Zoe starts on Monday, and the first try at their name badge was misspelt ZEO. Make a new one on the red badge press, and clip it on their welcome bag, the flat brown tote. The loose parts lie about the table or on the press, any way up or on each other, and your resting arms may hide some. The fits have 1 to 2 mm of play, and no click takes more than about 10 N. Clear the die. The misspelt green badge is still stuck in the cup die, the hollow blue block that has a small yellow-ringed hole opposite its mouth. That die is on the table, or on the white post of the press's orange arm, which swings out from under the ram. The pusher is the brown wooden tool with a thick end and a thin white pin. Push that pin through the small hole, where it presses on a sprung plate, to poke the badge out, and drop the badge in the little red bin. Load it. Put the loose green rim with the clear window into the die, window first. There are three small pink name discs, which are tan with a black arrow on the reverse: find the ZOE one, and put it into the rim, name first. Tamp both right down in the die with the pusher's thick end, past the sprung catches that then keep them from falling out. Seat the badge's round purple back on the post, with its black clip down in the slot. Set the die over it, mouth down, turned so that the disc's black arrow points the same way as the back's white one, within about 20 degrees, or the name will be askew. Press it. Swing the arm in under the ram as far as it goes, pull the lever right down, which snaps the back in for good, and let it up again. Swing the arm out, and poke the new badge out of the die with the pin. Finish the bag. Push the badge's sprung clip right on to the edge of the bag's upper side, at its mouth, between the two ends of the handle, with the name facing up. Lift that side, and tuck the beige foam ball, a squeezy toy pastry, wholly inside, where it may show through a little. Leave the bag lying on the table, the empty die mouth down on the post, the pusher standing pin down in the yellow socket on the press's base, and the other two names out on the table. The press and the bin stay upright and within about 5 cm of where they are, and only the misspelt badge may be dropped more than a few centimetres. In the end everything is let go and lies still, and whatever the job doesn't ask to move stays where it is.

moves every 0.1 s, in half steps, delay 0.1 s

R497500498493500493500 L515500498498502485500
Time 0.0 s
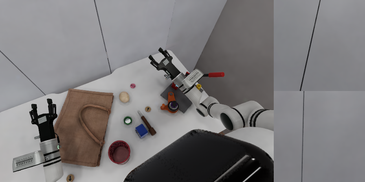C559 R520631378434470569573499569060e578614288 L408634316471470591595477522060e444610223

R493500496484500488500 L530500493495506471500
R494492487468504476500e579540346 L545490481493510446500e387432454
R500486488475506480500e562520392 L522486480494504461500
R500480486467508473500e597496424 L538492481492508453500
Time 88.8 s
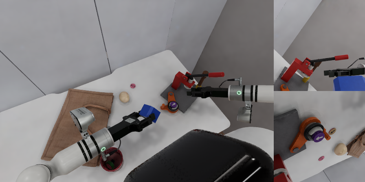C559 R552641330418551526445444439048e638574265 L508621297580525554559447439051e429602201

R419438441466466517500e490490576 L496508483554528545490
R421440442466468517506 L495508485556528546490
R418438442466468517500 L493508484556526546490
R420438443465468518505 L493508484556526546490
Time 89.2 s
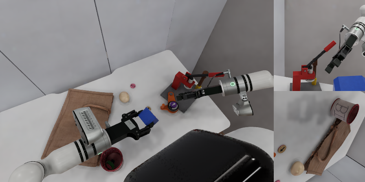C559 R535628317410543494467422448054e635573280 L507622294581531550553499415051e428601201

R420436443467468519500 L493510484556528546490
R434450454473474516500 L496506491533516527490
R450462467481480512500 L499500497507504507490
R474482484490490505500
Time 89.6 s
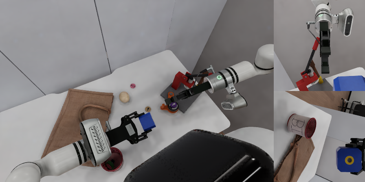C559 R522618307409529470484409460057e629576292 L507624292580536549539530413051e427600201

R490494496
hold
hold
hold
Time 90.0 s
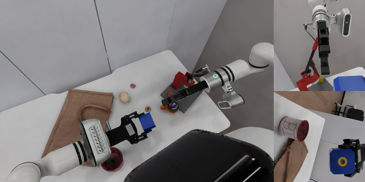C559 R521617306409528468486409461057e627578293 L507624292580536549539530413051e427600201

R493506489
R488510478
R479520459
R474526451
R481518458
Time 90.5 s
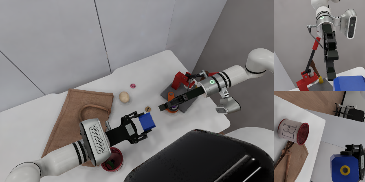C559 R517621300410528468486409461057e628579292 L507623292580536549539531413051e427600201

R476512474
R472512480
R479506485501500503500
R480504490
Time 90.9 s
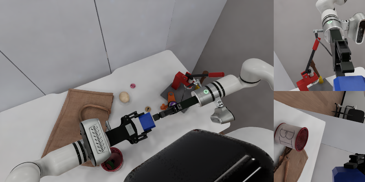C559 R513623295409527468486409461057e627582291 L507623292580536549539531413051e427600201

R481506493
R481504493
R483502494
R489502495
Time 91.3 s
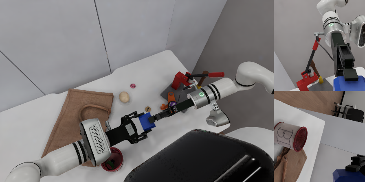C559 R509624294409527468486409461057e626584291 L507623292580536549539531413051e427600201

R490502496
R489502495
R485502493
R490502494
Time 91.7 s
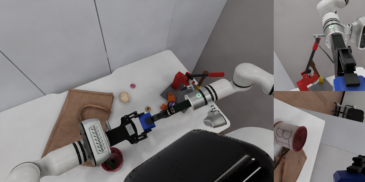C559 R507625293409527468486409461057e625585292 L507623292580536549539530413051e427600201

R497500498500500500484
R498500499500500500484
R498500499500500500489
R500500500500500500491
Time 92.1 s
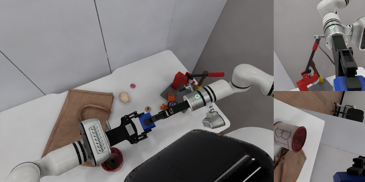C559 R507625293409527468486409462051e624585292 L507623292580536549539530413051e427600201

R500500500500500500491
R500500500500500500491
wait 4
L500500500500500500514
L500500500500500500509
L500500500500500500507
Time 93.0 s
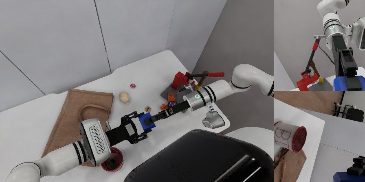C559 R507625293409527468486409462051e624585292 L507623292580536549539530413057e427600201

hold
hold
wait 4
R510496504 L488496493
R521494508 L474490484
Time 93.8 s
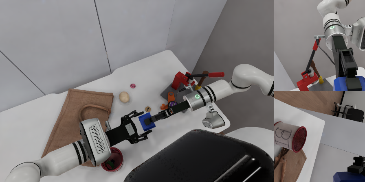C559 R507624293409527468487409462051e625585292 L506623292580535549539531413058e426599200

R528492534496510500490 L455496477492496502500
R531494557490520496490 L442502471485492505500
R520498590482534496490 L439534481467484515500
R508500613475544494490 L441564492450478523500
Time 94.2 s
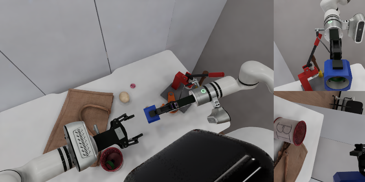C559 R511622303406525478481406471051e627583290 L496624287575545548545519413058e421592199

R503500624474550493490 L441572504451478531500
R502500621474550496490 L442570506451478531500
R505500621475550499490 L464538506474488519500
R506498619475552499490 L487506506499500509500
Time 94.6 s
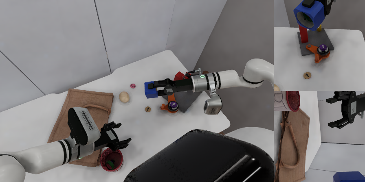C559 R512623332405527512473404504051e628581290 L486637288559571540556500417058e414581206

R508498616474554500490
R510498612475552503490
R513502612474554505490 L498502499
R515500613474556508490 L498502499
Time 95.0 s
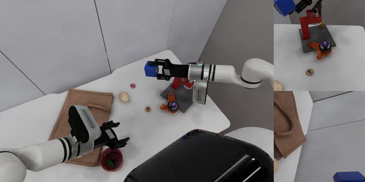C559 R514623354413530540482407531051e627580292 L486637288559570540556500417058e414580207

R517508598474556508490
R520516585470556507490
R521532560465552507490
R523540547464550506490
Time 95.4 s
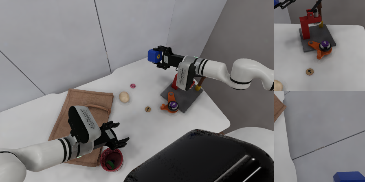C559 R520628372434539564505417555051e622580299 L486637288559571540556500417058e414580207

R527560521457546504490e462494542
R527570505455544505490e461494540
R533580488453542504490
R536586475450542504490
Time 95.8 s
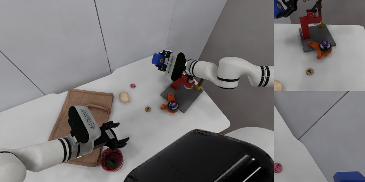C559 R527643373455560566530440574051e615579307 L486637288559571540556500417058e414580207

R541584460449538499490
R543572454451536496490
R543554442453532492490
R546544434455528489490
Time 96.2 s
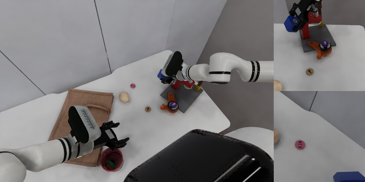C559 R536660361473583548551470581051e609578311 L486637288559571540556500417058e414580207

R546526425456524484490
R550516416455522482490
R549506410456520480490
R551506407457518478490
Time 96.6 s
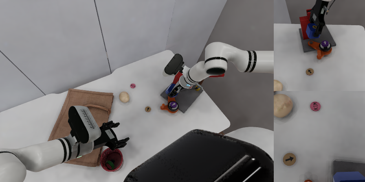C559 R547666339492599515563493577051e605574315 L486637288559571540556500417058e414580207

R540502428467512482490
R528502447475510487490
R513500475487506494490
R503500495
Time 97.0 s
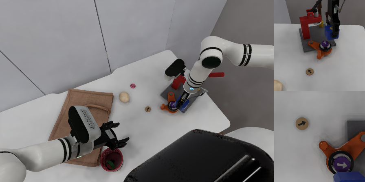C559 R552666329500600500567500574051e602573317 L486637288559571540556500417058e414580207

R500498504
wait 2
R493502507
R488506511
R481512516
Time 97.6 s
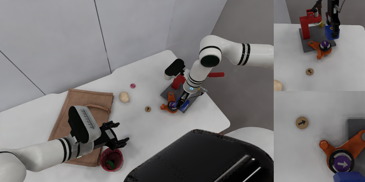C559 R551666330500600500567500574051e601573317 L486637288559571540556500417058e414580207

R480514518
R480512518
R484510514
R489506510
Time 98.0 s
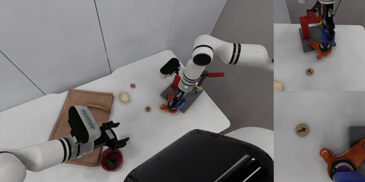C559 R547669334500600500567500574051e597575318 L486637288559571540556500417058e414580207

R492508505
R495512504
R495514504
R495514504
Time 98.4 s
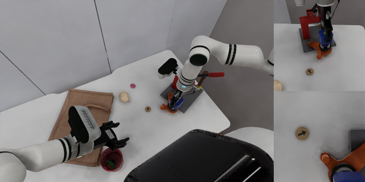C559 R546671334500600500567500574051e595576318 L486637288559571540556500417058e414580207

R495512504
R498508503
R499504502
R501502503
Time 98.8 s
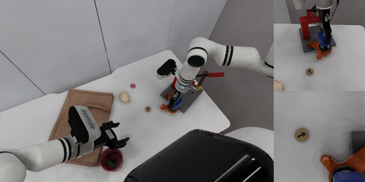C559 R545672335500600500567500574051e594577318 L486637288559571540556500417058e414580207

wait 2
R500502500
R500504500
R500510500
R500514500
R503516499
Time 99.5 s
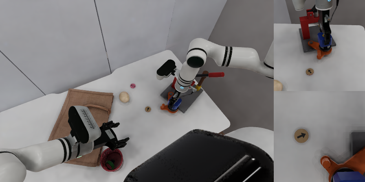C559 R545674335500600500567500574051e594578318 L486637288559571540556500417058e414580207

R504516498
R504510498
R501510498
R502512501
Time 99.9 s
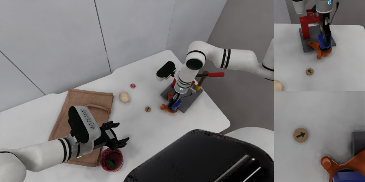C559 R545676335500600500567500574051e594579318 L486637288559571540556500417058e414580207

R503512499
R503510499
R500510500
R500510500
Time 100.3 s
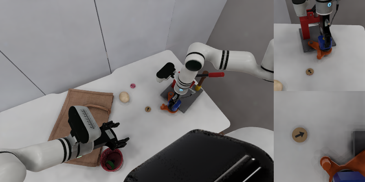C559 R546678335500600500567500574051e593580317 L486637288559571540556500417058e414580207

R500506500
hold
hold
hold
R500502500500500500514
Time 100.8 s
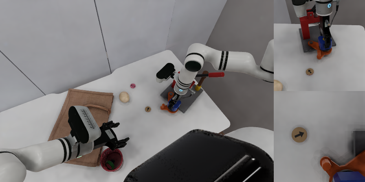C559 R546678335500600500567500574051e593581317 L486637288559571540556500417058e414580207

R500502500500500500510
R500502500500500500508
hold
hold
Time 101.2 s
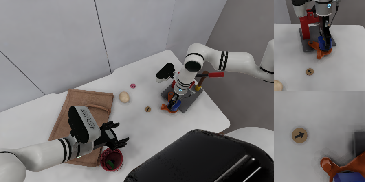C559 R545678335500600500567500574059e593580317 L486637288559571540556500417058e414580207

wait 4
R501482498
R501462498
R482444498505516508500
R467436496510530514500
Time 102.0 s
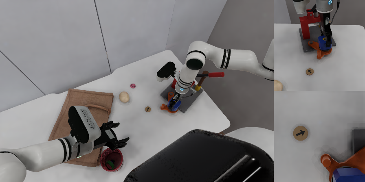C559 R544672334499600501572500570059e595579317 L486637288559571540556500417058e414580207

R449450487517550522500
R436468482522566530500
R428476472519568533500
R424476467519568533500
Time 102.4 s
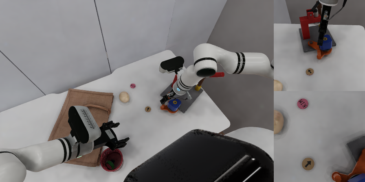C559 R533664333485597520595509529059e597582315 L486637288559571540556500417058e414580207

R434482471514570530500
R441488466508568529500
R458494476501572522495
R468498480496574518495
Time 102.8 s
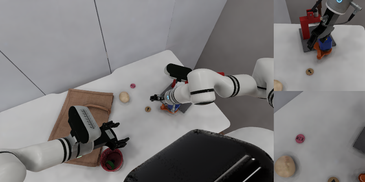C559 R523661330483591538593527475058e587595310 L486637288559571540556500417058e414580207

R484504495490576513491
R498512496482576510494
R515516507475578510490
R524520510470578510492
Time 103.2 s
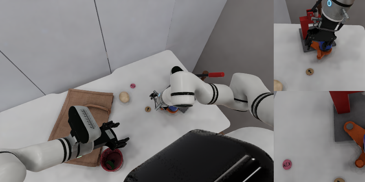C559 R523663330496594533560529426048e576602305 L486637288559571540556500417058e414580207

R534522514469580509488
R532524513466578509492
R534526514466576509489
R531526515468574511492
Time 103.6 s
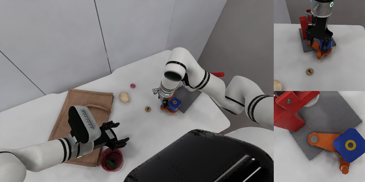C559 R530668333502600510506509401034e573603303 L486637288559571540556500417058e414580207

R519540512480546506494
R509552508492520502500
R502556501497506501500
R501554498
